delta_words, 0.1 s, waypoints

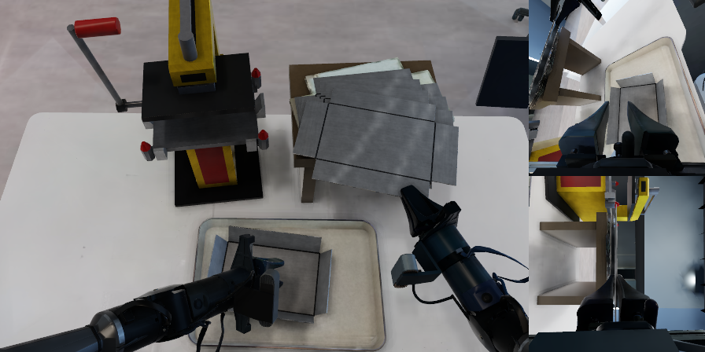R 212 652 324, -40 4 91, 1 -100 5, 2. L -4 738 224, 65 63 43, -6 61 -79, 29. Camera 878, -3 87 49, 100 3 0

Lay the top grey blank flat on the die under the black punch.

R right 3 up 15 near 2 tipaway 2 ccw 2 close 2 L right 15 up 27 away 25 tipaway 10 cw 1 tipright 6 open 1
